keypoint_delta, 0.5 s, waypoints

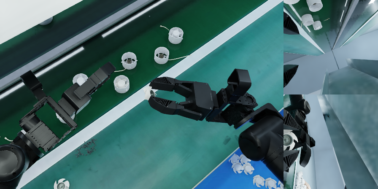R 28 558 284, -96 -26 6, 2 14 99, 39. L -86 595 370, 66 5 75, 31 -93 -22, 61. Camera 768, 0 89 45, 100 0 0

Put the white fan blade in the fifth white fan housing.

R454500570534437495524433481 L527491468427424520512440510
